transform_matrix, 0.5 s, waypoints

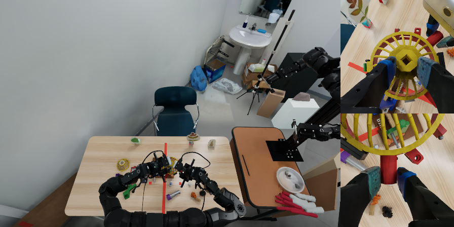R 282 -126 273, 38 38 -84, 86 -48 18, 15. L 301 -59 332, 40 -68 -61, -91 -36 -19, 24. Camera -68 -62 1273, 62 0 -78, -1 -100 -1
right matrix: 0.333 0.862 0.383 0.282 0.793 -0.475 0.381 -0.126 0.510 0.177 -0.842 0.273; gripper: 0.015
left matrix: 0.096 -0.913 0.397 0.301 -0.632 -0.364 -0.684 -0.059 0.769 -0.185 -0.612 0.332; gripper: 0.024

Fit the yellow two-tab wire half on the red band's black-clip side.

right matrix: 0.342 0.856 0.388 0.283 0.788 -0.486 0.377 -0.127 0.511 0.177 -0.841 0.273; gripper: 0.000
left matrix: 0.167 -0.933 0.318 0.307 -0.589 -0.353 -0.727 -0.059 0.791 -0.065 -0.608 0.327; gripper: 0.000
